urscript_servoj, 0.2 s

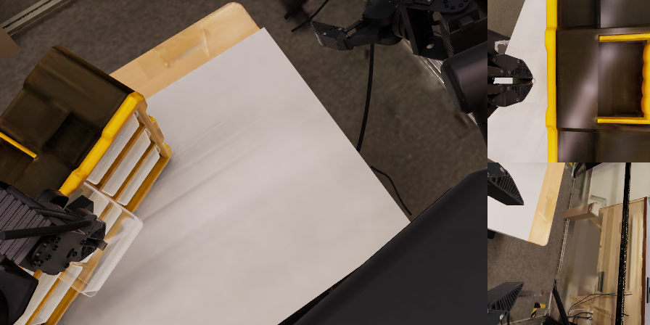R joints 11 -9 -17 -117 6 46 37, 475 -324 196, 77 24 -59, 28 -96 -2, 108. L joints -72 66 -86 -132 161 1 81, 328 188 289, 3 -4 -100, 40 -91 5, 11. Camera 159 58 969, 20 -13 -97, -55 -83 0
servoj([0.1964, -0.1636, -0.2981, -2.0496, 0.1026, 0.8016, 0.6493]) # right
rq_move(0) # right
servoj([-1.2541, 1.1556, -1.5080, -2.3022, 2.8128, 0.0103, 1.4145]) # left
rq_move(230) # left

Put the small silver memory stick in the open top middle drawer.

servoj([-1.2377, 1.1470, -1.5229, -2.2884, 2.7912, 0.0109, 1.3987]) # left
rq_move(255) # left
